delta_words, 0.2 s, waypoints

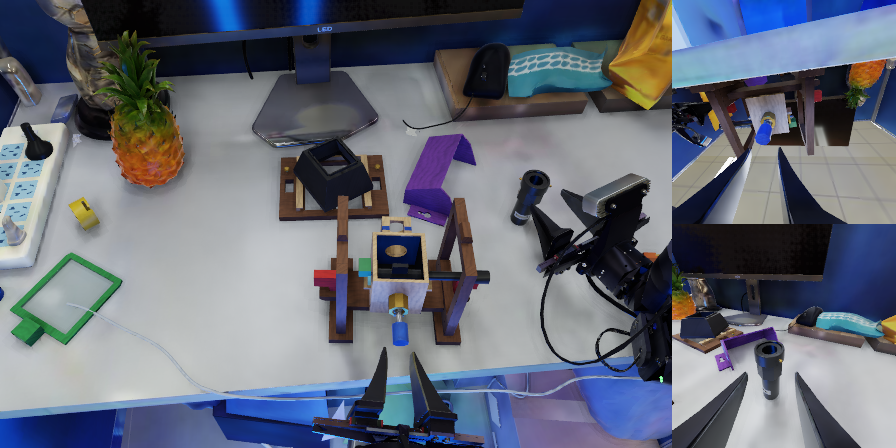R 287 540 440, -46 7 89, 89 -2 46, 49. L 67 533 221, 7 0 100, -99 -15 7, 29. Camera 607, 0 80 61, 100 0 0

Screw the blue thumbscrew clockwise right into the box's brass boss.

R left 3 down 4 near 3 tipnear 1 ccw 1 tipleft 1 open 1 L left 1 down 2 near 1 tipnear 1 ccw 1 open 1
